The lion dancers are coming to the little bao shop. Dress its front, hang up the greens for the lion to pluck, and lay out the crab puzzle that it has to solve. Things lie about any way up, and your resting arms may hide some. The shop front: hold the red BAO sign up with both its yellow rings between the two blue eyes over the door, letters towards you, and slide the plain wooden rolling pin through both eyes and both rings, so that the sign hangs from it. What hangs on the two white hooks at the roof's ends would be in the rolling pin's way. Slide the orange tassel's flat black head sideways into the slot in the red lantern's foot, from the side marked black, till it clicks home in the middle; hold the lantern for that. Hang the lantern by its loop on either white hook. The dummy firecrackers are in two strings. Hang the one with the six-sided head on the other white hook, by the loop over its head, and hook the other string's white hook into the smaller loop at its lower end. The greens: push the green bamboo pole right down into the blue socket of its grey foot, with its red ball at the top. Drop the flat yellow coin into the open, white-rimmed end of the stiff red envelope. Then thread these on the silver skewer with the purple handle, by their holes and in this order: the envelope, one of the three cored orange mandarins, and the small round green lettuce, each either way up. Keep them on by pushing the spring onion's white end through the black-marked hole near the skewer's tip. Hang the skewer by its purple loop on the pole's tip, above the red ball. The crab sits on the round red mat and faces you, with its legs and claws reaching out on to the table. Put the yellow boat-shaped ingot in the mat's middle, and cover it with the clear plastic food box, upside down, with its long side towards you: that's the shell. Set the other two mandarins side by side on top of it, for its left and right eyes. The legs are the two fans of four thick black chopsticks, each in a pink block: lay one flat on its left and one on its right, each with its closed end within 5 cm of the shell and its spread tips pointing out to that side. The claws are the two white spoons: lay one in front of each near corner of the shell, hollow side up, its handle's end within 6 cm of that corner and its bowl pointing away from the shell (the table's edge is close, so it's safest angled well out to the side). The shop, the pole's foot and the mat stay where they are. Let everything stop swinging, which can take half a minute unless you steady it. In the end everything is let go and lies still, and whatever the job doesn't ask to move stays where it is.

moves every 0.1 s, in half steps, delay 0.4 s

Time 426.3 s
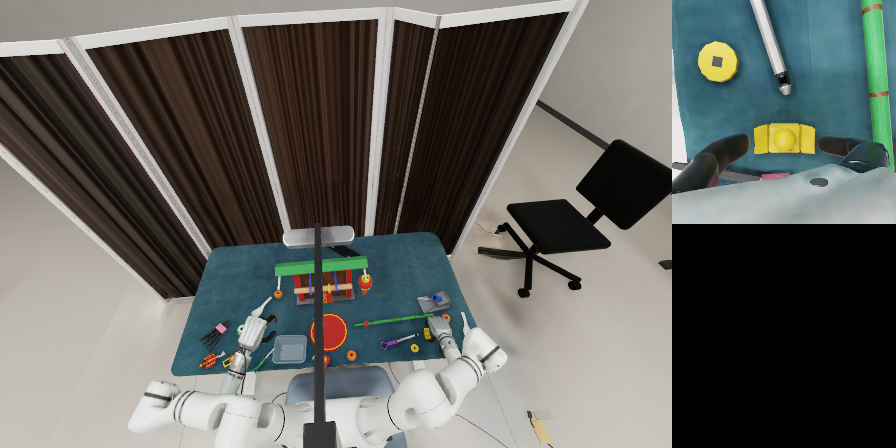C547 R593806363474597501501499600055e600704309 L430748347563567540513441580031e374699281

R498512500
R500508500
hold
hold
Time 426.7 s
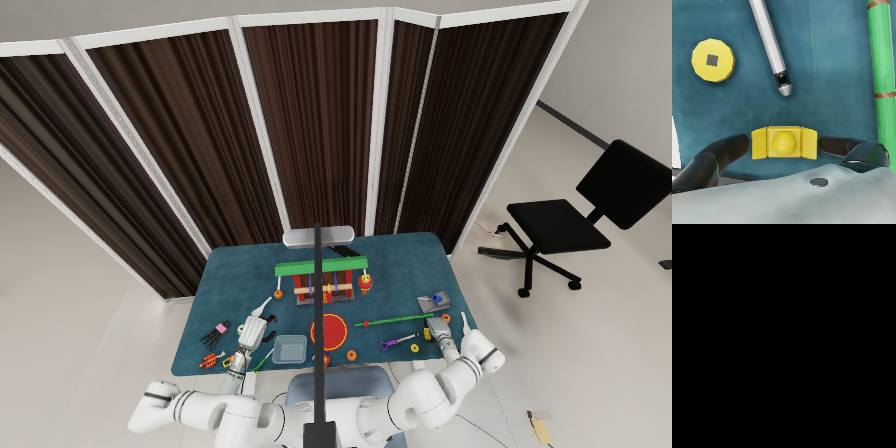C547 R592809363474597501501499600055e599706309 L430748347563567540513441580031e374699281

hold
hold
R500500500500498500460
R500500500500498500460
